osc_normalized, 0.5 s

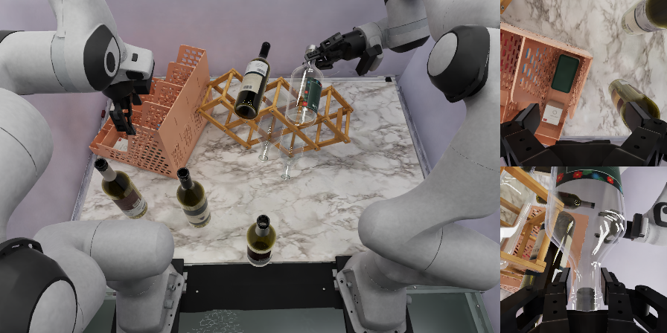R 541 -151 304, -35 93 -9, -20 2 98, 30. L 334 310 315, 1 0 -100, -100 0 -1, 85. Camera -165 40 935, 50 -2 -87, -2 -100 1

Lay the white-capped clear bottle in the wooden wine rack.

[0.109, -0.044, -0.102, 0.013, 0.133, -0.028, 0.99, 0.000, 0.000, 0.000, 0.000, 0.000, 0.000, -1.00]
